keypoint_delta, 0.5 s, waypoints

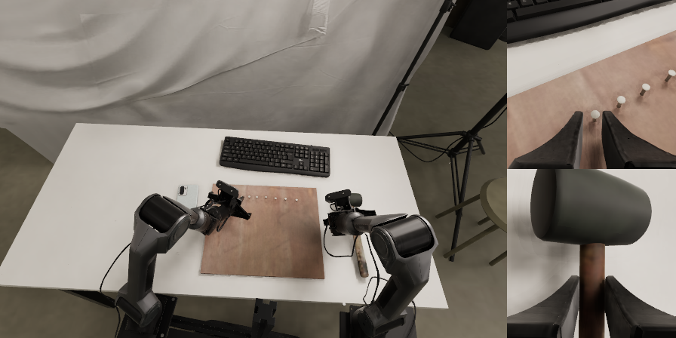R 349 900 415, 47 76 45, 86 -51 -3, 19. L -43 913 487, 42 60 68, 85 0 -52, 14. Camera 946, 1 83 56, 100 -1 0

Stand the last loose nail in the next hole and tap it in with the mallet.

R505501500529483500496500500 L500501499496498504503498499
